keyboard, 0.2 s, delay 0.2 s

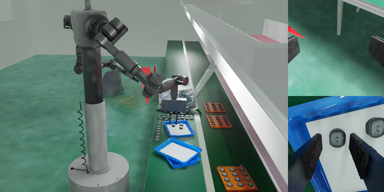R 202 825 1730, 0 100 -1, 100 0 -10, 36. L -86 782 2609, 67 65 37, 48 0 -88, 94. Base. Camera 861, 0 34 94, 100 0 0

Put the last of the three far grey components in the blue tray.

R> d1 r11 z58 L> x1
